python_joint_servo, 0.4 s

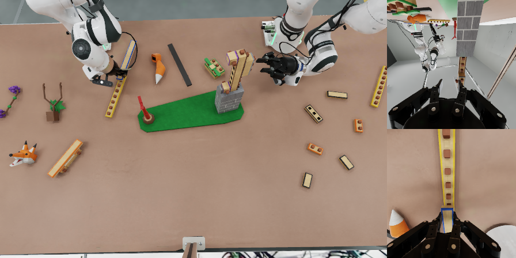R joints 19 -8 16 -167 28 144 23, 198 -347 49, -31 7 -95, -22 -97 0, 31. L joints 41 28 -22 -162 -79 80 8, 288 311 224, 22 -90 37, 97 24 2, 47. Camera 867 30 1046, -34 -1 -94, 2 100 -2
right.servo_j([0.340, -0.148, 0.279, -2.923, 0.493, 2.510, 0.407])
right.gripper.move(0.031)
left.servo_j([0.710, 0.484, -0.379, -2.825, -1.387, 1.388, 0.135])
left.gripper.move(0.047)

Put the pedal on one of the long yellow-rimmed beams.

right.servo_j([0.326, -0.157, 0.273, -2.925, 0.493, 2.503, 0.396])
right.gripper.move(0.000)
